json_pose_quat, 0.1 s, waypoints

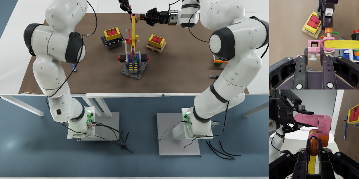R 531 -20 295, 0 100 4, 9 4 -100, 17. L 564 57 318, -4 -48 -88, -100 -1 5, 27. Camera -294 6 982, 42 2 -91, 1 -100 -2
{"right": {"position": [0.531, -0.020, 0.295], "rotation": [0.720, -0.692, -0.033, -0.032], "gripper": 0.017}, "left": {"position": [0.564, 0.057, 0.318], "rotation": [0.192, 0.692, -0.677, 0.160], "gripper": 0.027}}

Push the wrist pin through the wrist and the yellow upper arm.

{"right": {"position": [0.535, -0.014, 0.300], "rotation": [0.726, -0.685, -0.045, -0.039], "gripper": 0.000}, "left": {"position": [0.566, 0.060, 0.318], "rotation": [0.193, 0.697, -0.671, 0.161], "gripper": 0.000}}
